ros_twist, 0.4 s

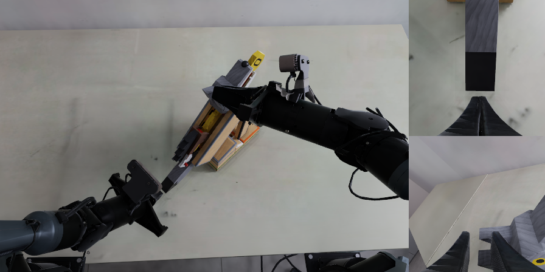R 289 -49 298, 49 84 -21, 54 -49 -68, 18. L 180 91 43, 43 -44 -79, -73 -69 -1, 0. Camera 4 0 717, 44 -3 -90, -2 -100 2

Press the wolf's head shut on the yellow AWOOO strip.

right_twist: {linear: {x: -0.001, y: 0.023, z: -0.011}, angular: {x: 0.02, y: 0.02, z: 0.00}}
right_gripper: {position: 0.017}
left_twist: {linear: {x: 0.021, y: -0.023, z: -0.034}, angular: {x: -0.01, y: 0.02, z: 0.00}}
left_gripper: {position: 0.000}
